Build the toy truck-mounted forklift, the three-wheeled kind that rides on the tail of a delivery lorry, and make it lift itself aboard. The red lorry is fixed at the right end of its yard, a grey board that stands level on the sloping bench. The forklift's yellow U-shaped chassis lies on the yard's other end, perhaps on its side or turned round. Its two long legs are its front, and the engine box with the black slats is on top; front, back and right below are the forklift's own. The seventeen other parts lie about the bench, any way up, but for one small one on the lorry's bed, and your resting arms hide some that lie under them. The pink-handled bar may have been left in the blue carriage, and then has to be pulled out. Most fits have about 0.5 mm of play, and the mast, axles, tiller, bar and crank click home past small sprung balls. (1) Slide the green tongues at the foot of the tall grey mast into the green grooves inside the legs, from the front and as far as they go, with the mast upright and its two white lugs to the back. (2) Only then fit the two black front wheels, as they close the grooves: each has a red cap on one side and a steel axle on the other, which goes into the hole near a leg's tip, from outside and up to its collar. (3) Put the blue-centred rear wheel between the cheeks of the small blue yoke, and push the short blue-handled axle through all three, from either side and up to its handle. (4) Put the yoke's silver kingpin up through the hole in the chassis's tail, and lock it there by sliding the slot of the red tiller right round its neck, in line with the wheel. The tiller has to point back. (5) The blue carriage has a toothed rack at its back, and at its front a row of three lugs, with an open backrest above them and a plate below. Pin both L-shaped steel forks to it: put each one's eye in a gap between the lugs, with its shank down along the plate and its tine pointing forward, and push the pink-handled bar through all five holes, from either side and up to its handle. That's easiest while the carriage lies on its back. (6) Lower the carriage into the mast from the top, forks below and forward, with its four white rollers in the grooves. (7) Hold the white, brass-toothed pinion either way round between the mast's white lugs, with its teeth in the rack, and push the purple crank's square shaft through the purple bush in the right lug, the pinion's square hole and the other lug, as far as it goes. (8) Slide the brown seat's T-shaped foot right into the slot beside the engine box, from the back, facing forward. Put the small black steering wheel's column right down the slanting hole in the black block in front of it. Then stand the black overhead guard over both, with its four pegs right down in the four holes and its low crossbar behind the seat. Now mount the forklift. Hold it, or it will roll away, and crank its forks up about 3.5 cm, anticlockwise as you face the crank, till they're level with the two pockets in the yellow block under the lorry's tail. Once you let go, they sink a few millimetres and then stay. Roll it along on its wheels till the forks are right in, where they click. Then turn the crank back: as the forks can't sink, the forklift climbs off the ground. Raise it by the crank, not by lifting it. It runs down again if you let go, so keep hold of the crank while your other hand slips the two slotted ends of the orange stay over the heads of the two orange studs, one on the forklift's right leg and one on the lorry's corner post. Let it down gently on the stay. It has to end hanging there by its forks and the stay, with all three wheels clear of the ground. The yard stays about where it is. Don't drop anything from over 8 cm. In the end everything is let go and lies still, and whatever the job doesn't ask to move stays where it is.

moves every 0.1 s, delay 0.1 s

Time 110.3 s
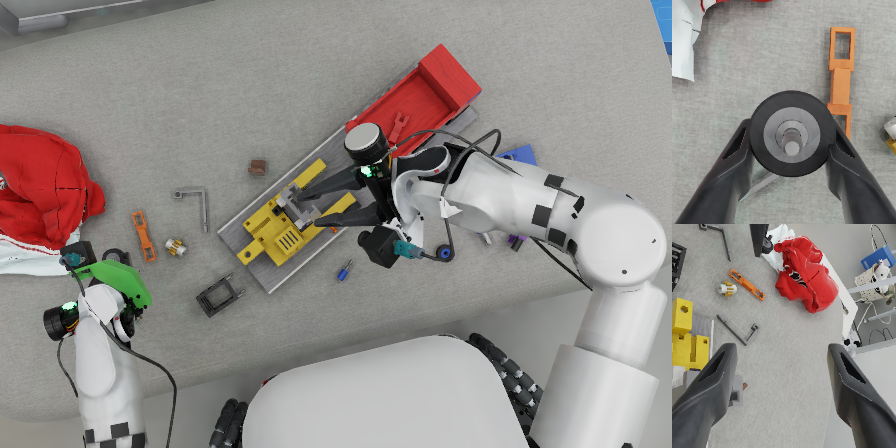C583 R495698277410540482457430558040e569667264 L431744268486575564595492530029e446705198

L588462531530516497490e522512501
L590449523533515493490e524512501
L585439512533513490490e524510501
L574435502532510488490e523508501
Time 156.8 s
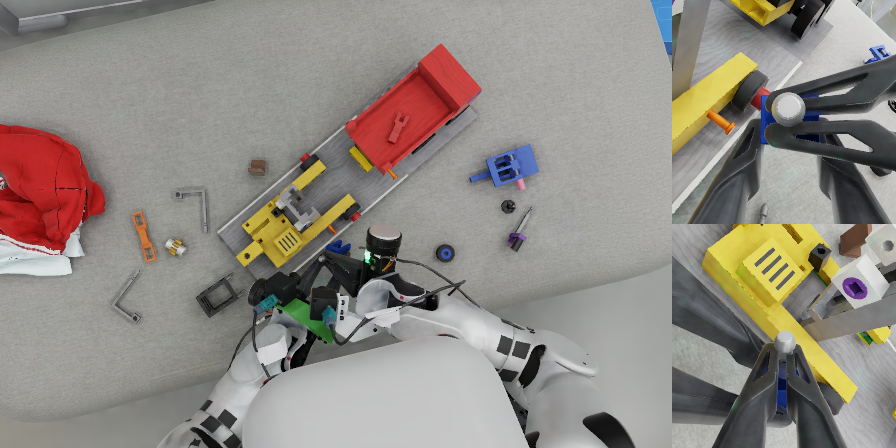C583 R499735266437564544511451586006e566710230 L504740268549517585581454463019e460712202

L500500499500500500483
L500500499500500500483
L500501500499500500483
L500500500
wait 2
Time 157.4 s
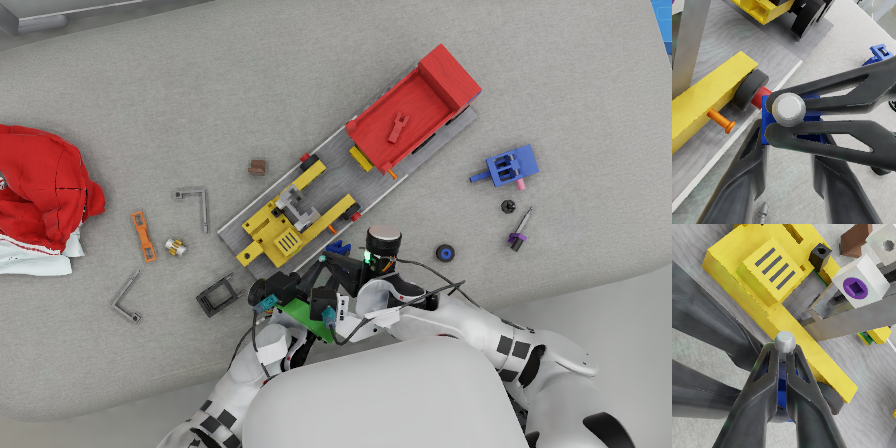C583 R499735266438564544511451586006e566710230 L504740268549518585581454463019e460712202

hold
R501500500500500500514
R501500500500500500508
hold
hold
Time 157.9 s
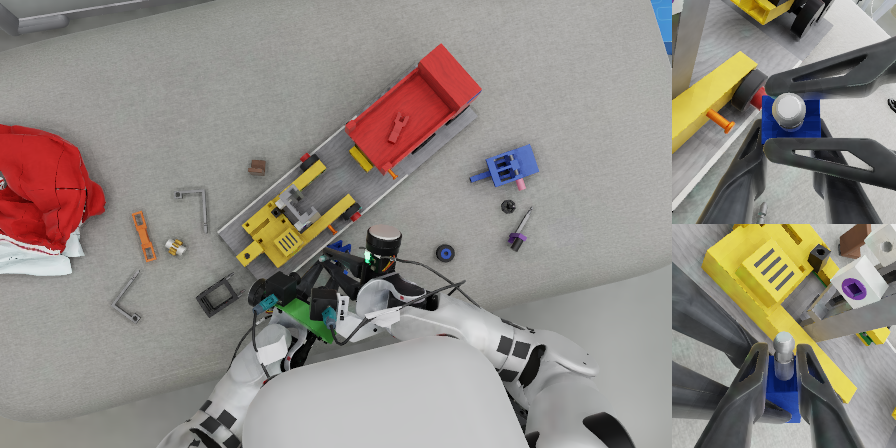C583 R499735266437564544511451586014e566710230 L504740268550518585580454463019e460712202

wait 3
R502497498
R504494497
R507490495
R510486493
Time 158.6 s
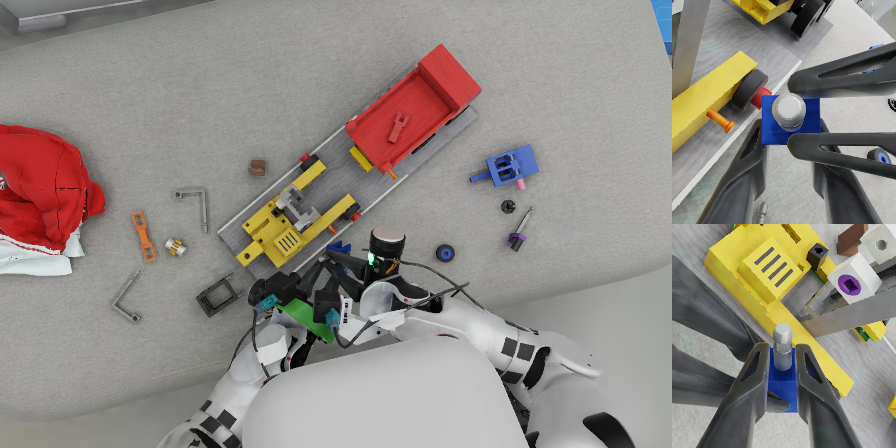C583 R500733265437564544511451586013e568710229 L504740268549518585580454463019e460712202

R506492496
R502499499
hold
hold
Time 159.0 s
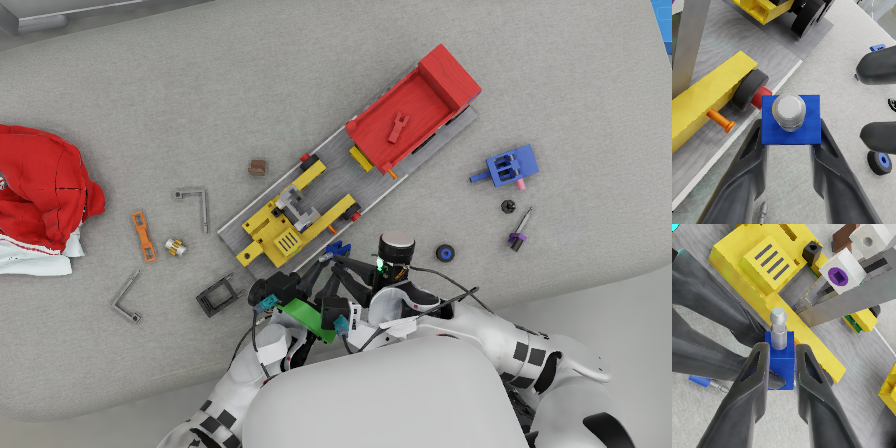C583 R502730264437564544511451586013e571709229 L504740268549518585580454463019e460712202

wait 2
R503501501e504499501
R512502501497498500500e513494503
R523502501493497501500e525488506
R533501503491498502500e533482507
R537497503490498502500e535476507
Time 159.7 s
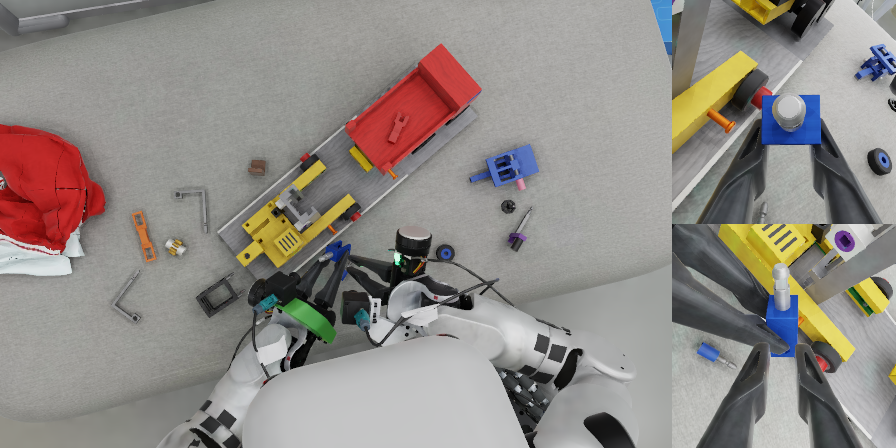C583 R509731264435566537509458590013e577706230 L504740268549518585580454463019e460712202

R536492503490498501500e533473507
R531489502491499501500e528472506
R523489501494500502500e521476504
R514492501497500501500e513485502
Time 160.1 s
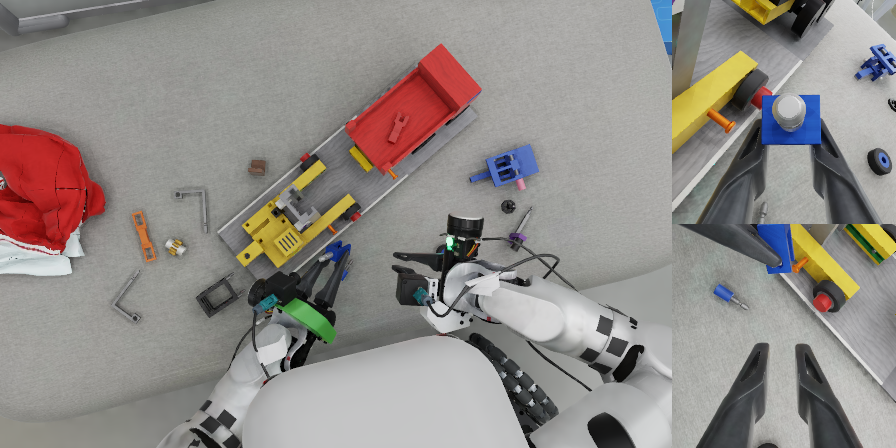C583 R523727265432568525508473596013e590695232 L504740268549518585580454463019e460712202

R506497501e505494501
hold
hold
hold
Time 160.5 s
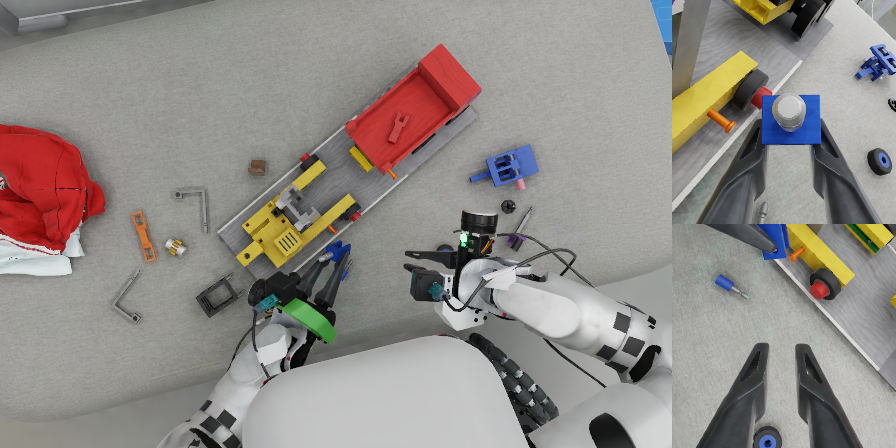C583 R525726265432569525508474596013e592692233 L504740268549518585580454463019e460712202

hold
R500502501499501501500e500500500
R503508503498502502500e500501499
R507516507498504502500e499502498
R511525508497505503500e499503497
R515530508496506504500e498504497
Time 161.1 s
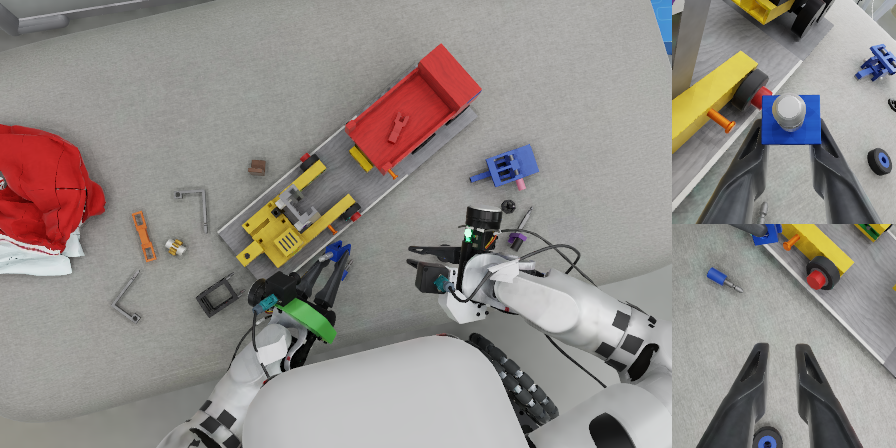C583 R527731267430567526513476596013e592693232 L504740268549518585580454463019e460712202

R519534506495506503500e498505496
R523535503496506503500e498505496
R526535499497505502500e498504495
R528532496497505501500e498504495
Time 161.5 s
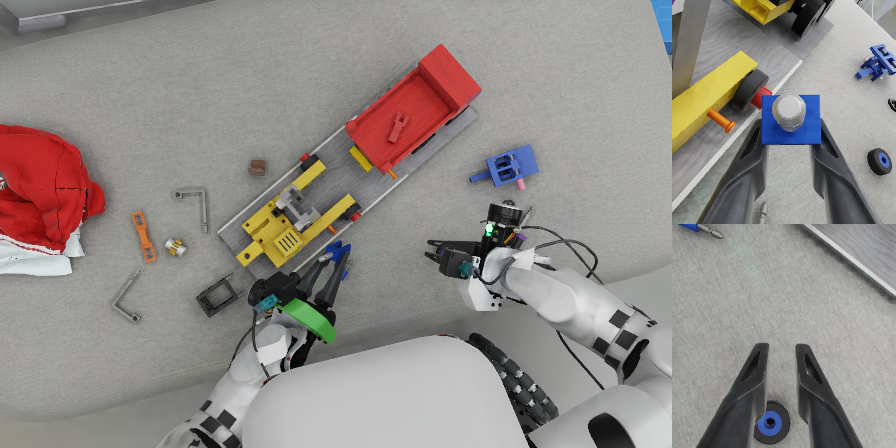C583 R536744270429565528522482596013e592694231 L504740268549518585580454463019e460712202

R526527494497504501500e498504496
R523523493498503501500e498504497
R518517493e498503497
R511510495e499502498
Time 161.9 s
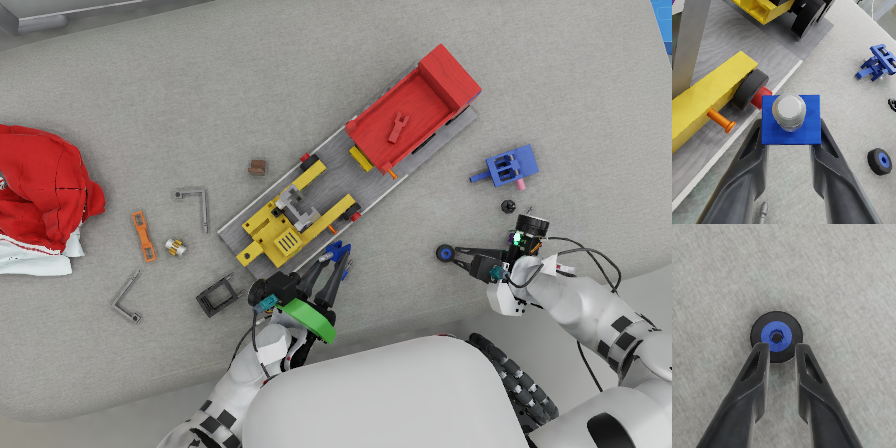C583 R546755268429564530527486595013e591696229 L504740268549518585580454463019e460712202

R503504497e500501499
hold
hold
hold
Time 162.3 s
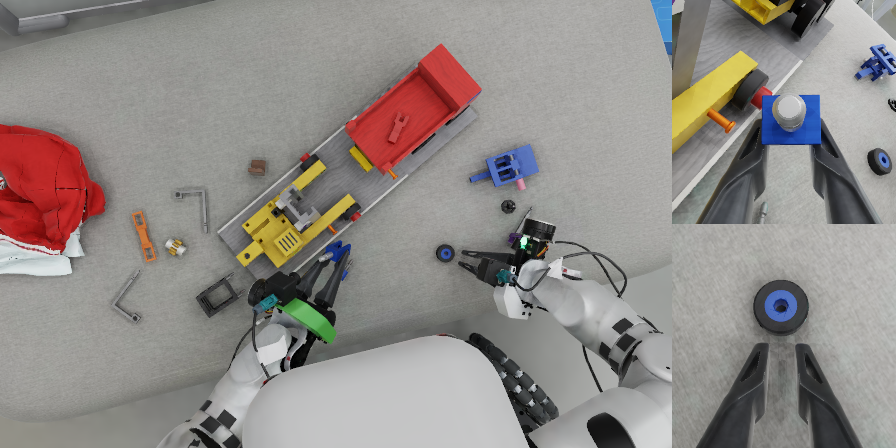C583 R548756267429564530527486595013e591696229 L504740268549518585580454463019e460712202

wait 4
R500500500499501501528
R500500500500501501528
R501501500500501500516
hold
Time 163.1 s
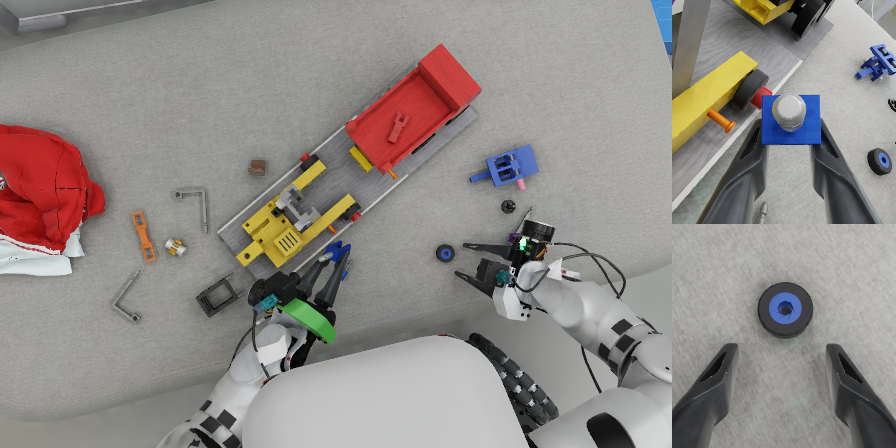C583 R548757266429564530528486595040e591696229 L504740268549518585580454463019e460712202

R500501501
R498501501
R498502502
R498502502
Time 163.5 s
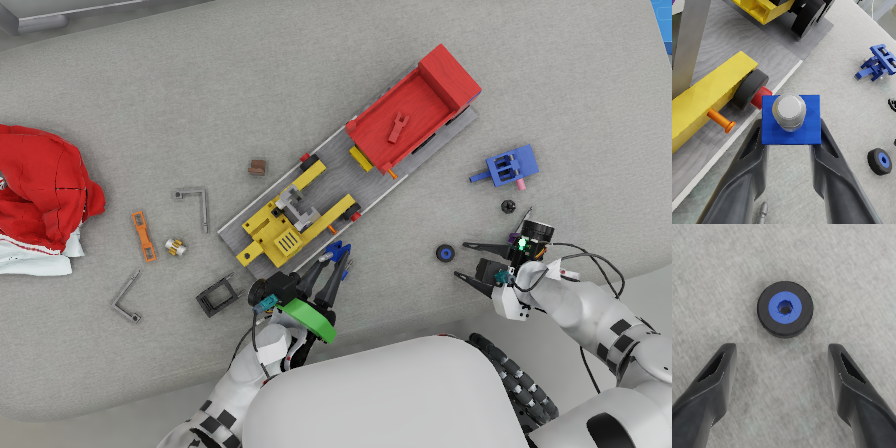C583 R548757267429564530529487595040e590697229 L504740268549518585580454463019e460712202

R498502501500500501500
R498502500
R497502500
R497502501
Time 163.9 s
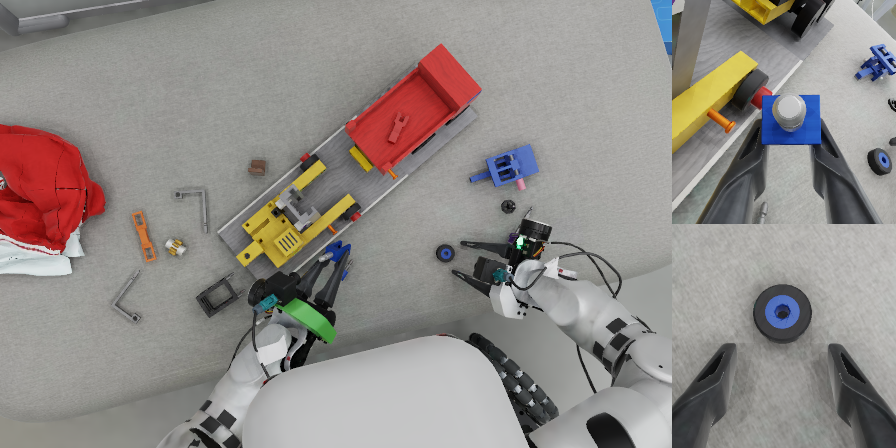C583 R547758267429563531529487595040e589698229 L504740268549518585580454463019e460712202

R498502501
R498502501
R498502501
R497502501
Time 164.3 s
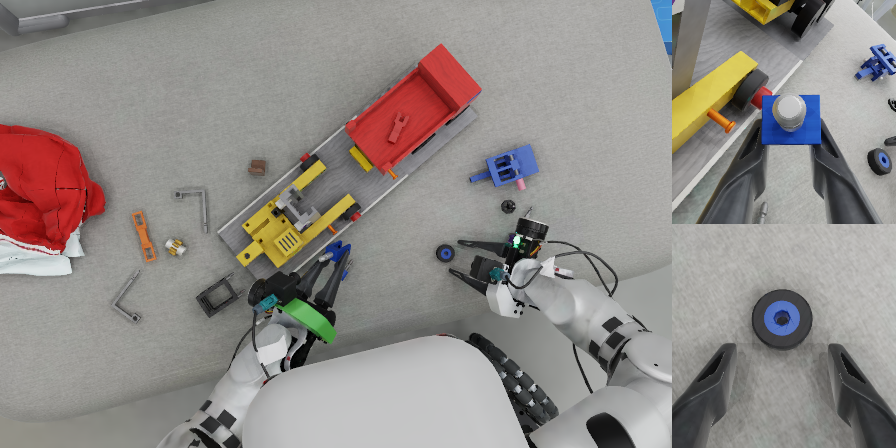C583 R546759268429563531529487595040e589698229 L504740268549518585580454463019e460712202

R497502501
R498502501
R498502501
R497502500
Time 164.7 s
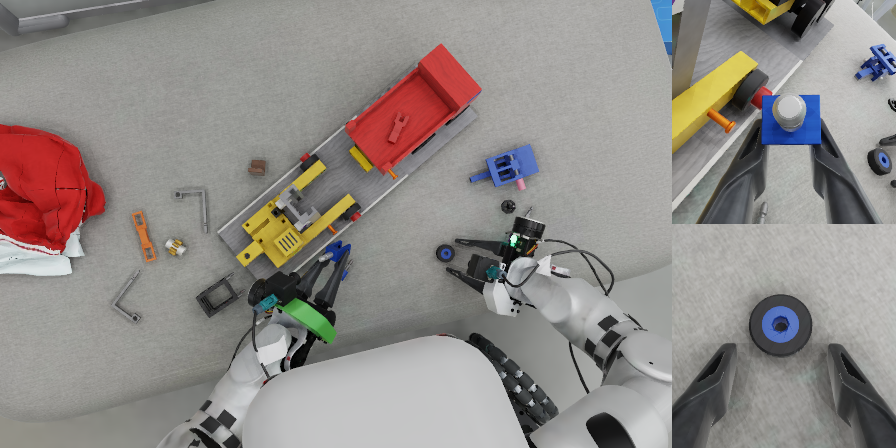C583 R545759268429563531529487595040e588699230 L504740268549518585580454463019e460712202

R497502500
R498502501
R498502501
R498502501
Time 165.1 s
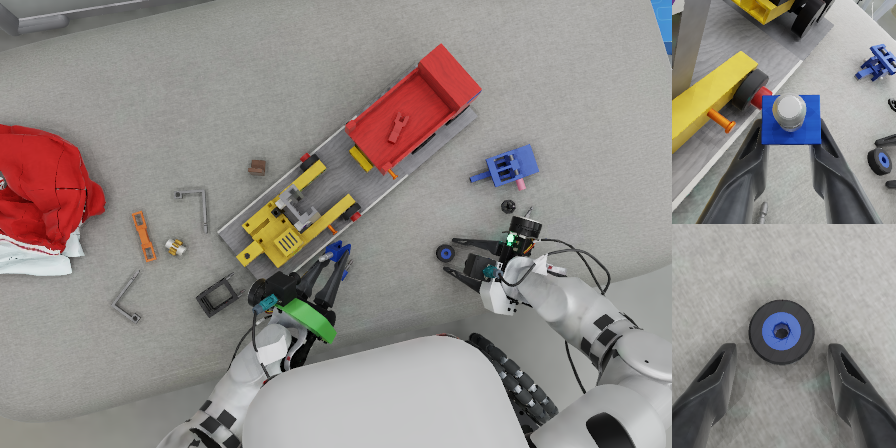C583 R544760268429563531529487595040e587700230 L504740268549518585580454463019e460712202

R498502501
R498501500
R498501500
R498502501
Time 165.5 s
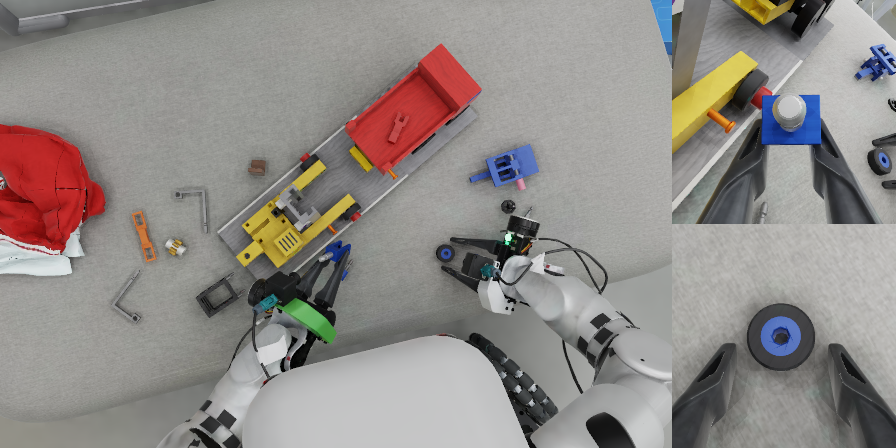C583 R544761269429563531529487595040e586700230 L504740268549518585580454463019e460712202

R498502501
R498501500
hold
hold
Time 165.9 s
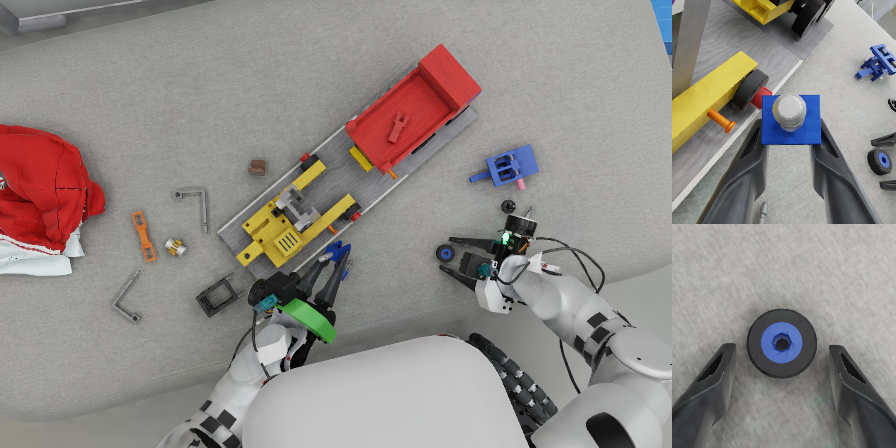C583 R543761269429563531529487595040e585701231 L504740268549518585580454463019e460712202

hold
R500500500500500500460
R500500500500500500460
R500500500500500500474
R500500500500500500476
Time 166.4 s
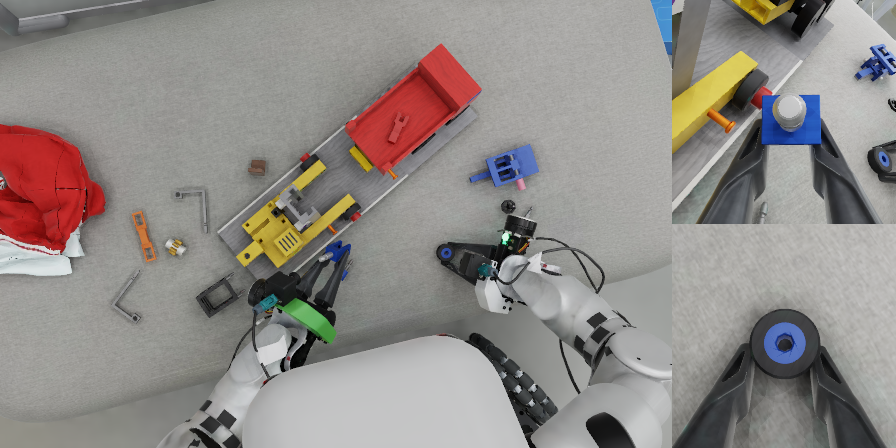C583 R543761269429563530529487595025e585701231 L504740268549518585580454463019e460712202

R500500500501500500476
R500500500501500500476
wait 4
R500494500
R500488500
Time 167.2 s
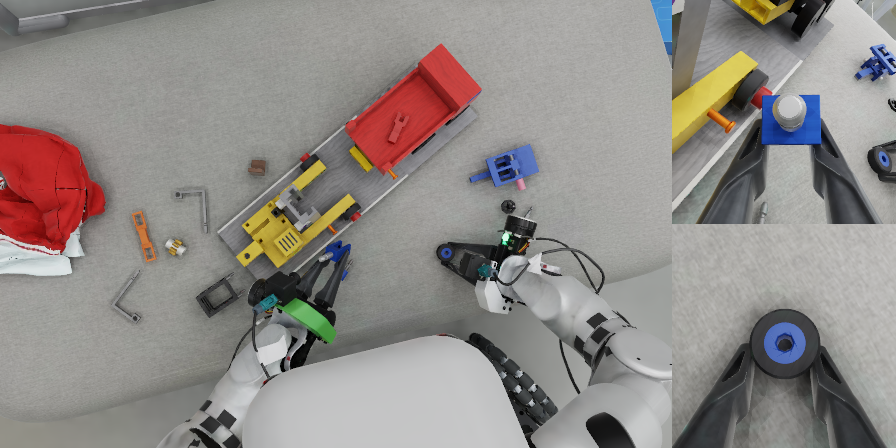C583 R543761269429563531529486595025e586700230 L504740268549518585580454463019e460712202

R502480501
R501475501
R502477501
R502481500
